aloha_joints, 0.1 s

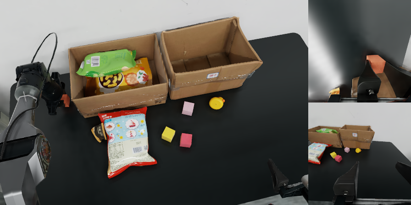R joints 1 0 1 2 25 -6, 172 -290 195, 93 4 -38, 6 -100 5, 100. L joints 7 147 -122 -2 61 -78, 535 333 37, 16 -2 -99, 98 -12 16, 35. Camera 90 75 800, 44 -8 -89, -17 -99 0
[0.114, 2.571, -2.130, -0.030, 1.071, -1.360, 0.35, 0.016, -0.002, 0.021, 0.040, 0.436, -0.110, 1.00]

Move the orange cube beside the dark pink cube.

[0.090, 2.408, -2.109, 0.068, 1.134, -1.476, 0.25, 0.016, -0.002, 0.021, 0.040, 0.436, -0.110, 1.00]
